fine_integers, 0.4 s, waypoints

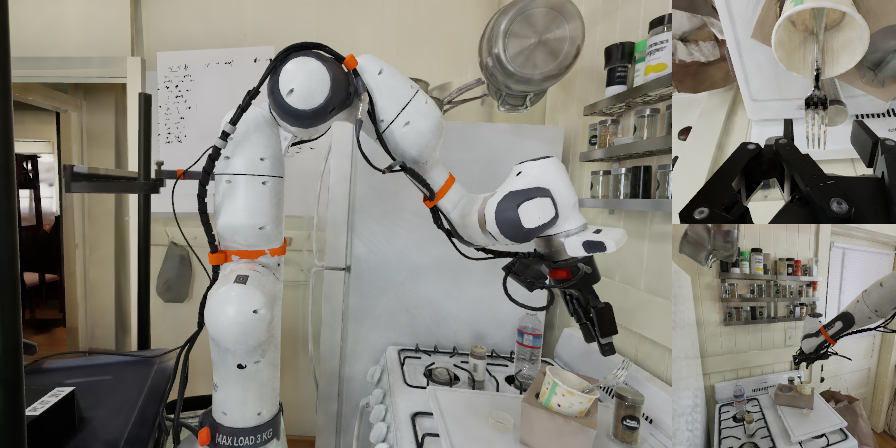R 607 -111 237, 36 -16 -92, 42 91 0, 51. Camera -8 -597 479, 24 97 -8, 97 -24 5
60717,-11060,23742,5866,26782,-1164,5083

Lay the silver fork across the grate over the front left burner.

63279,-11645,16865,5914,26709,-1241,5057
